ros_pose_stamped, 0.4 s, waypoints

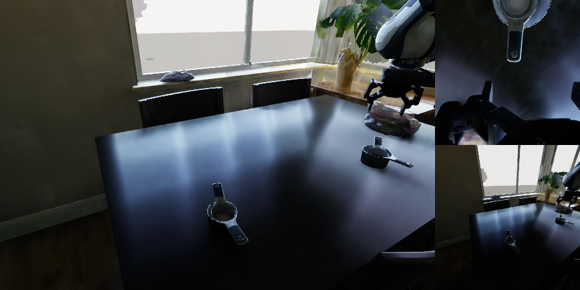R 619 -372 162, 16 -16 -97, 81 59 3, 88. Camera 207 502 439, 78 -43 -46, -48 -88 0
pose: {position: {x: 0.6186, y: -0.3725, z: 0.1616}, orientation: {x: 0.453, y: 0.884, z: -0.035, w: 0.107}}
gripper: {position: 0.0880}

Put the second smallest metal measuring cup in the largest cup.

pose: {position: {x: 0.6152, y: -0.3757, z: 0.1618}, orientation: {x: 0.450, y: 0.885, z: -0.054, w: 0.102}}
gripper: {position: 0.0876}
